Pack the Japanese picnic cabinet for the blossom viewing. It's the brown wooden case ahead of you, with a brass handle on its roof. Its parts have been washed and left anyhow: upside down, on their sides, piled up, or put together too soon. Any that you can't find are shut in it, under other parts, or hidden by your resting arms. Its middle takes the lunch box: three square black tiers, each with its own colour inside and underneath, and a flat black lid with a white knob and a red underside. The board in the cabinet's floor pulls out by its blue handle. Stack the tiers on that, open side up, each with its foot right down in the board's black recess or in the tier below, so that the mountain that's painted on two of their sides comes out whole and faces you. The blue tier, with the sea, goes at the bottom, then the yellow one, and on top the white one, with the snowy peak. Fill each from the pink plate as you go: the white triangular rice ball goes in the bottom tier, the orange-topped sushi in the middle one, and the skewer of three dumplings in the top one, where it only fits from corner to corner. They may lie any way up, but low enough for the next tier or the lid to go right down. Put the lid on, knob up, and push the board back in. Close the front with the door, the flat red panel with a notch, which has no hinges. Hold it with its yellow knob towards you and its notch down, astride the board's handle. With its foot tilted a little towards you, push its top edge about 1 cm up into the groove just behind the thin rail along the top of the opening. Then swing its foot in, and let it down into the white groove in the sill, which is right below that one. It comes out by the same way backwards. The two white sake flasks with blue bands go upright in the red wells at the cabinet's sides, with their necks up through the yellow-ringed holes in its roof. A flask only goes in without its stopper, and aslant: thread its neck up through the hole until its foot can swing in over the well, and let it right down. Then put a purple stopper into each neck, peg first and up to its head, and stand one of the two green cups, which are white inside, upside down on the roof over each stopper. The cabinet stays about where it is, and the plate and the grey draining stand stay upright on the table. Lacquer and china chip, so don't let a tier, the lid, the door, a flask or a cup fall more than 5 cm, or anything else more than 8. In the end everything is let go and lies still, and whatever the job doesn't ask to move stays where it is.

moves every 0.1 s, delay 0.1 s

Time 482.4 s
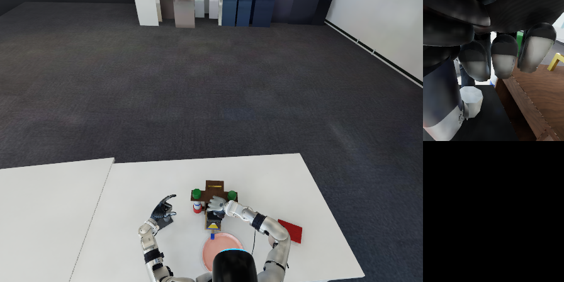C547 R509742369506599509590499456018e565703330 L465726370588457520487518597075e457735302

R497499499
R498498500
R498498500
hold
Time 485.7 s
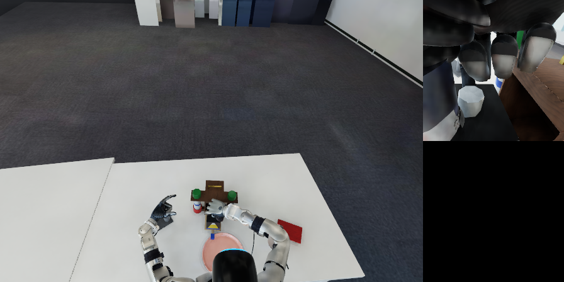C547 R508746367504599509590500457027e565706329 L465726370588457520487518597075e457735302

R491475488
R491477485501499501500
R492481484502497500500
R497497481505492498500
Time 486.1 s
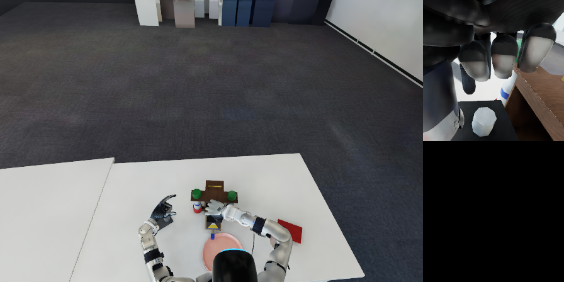C547 R506740363505599511591500458027e567704329 L465726370588457520487518597075e457735302

R500511479508488496500
R503526476513482495500
R502534472516478495500
R499533469520477496500
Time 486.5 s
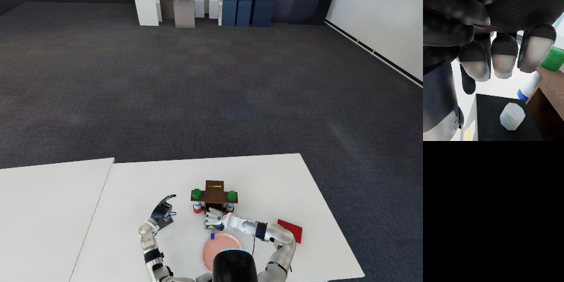C547 R507745356507597521596499472027e570705327 L465726370588457520487518597075e457735302

R496529468523478496500
R495525481520485498500
R496523494516490499500
R497519502510495500500
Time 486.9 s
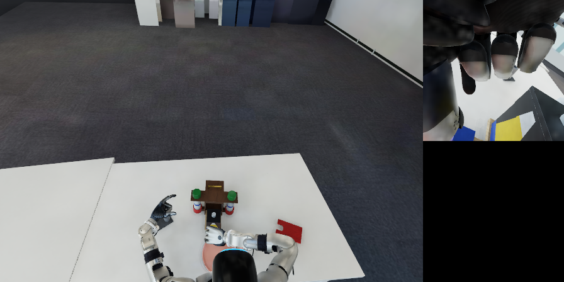C547 R507756347504590544600499494027e573712323 L465726370588457520487518597075e457735302

R499515505505498500500
R499508503
R498503501
R497501498
